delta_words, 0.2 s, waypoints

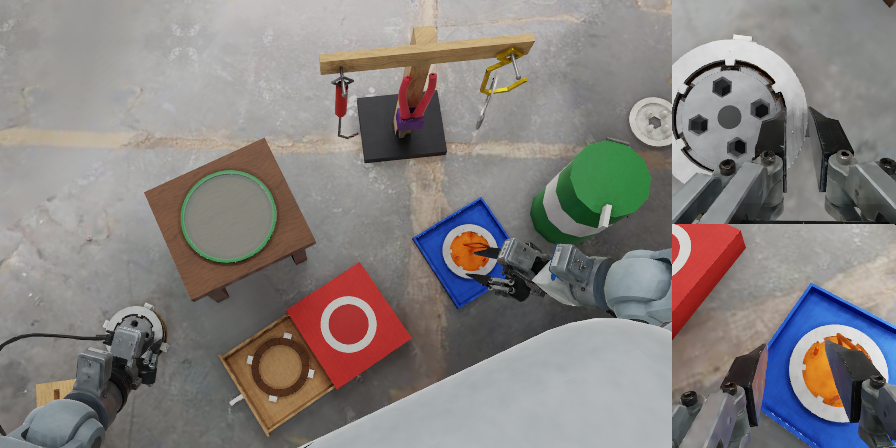R 238 1093 201, -59 77 26, 40 0 92, 39. L -319 1164 75, 15 86 48, 97 -4 -23, 14. Camera 1200, 0 97 24, 100 0 0

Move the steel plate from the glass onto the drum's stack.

R right 0 tipaway 0 open 1 L right 0 tipaway 0 open 15
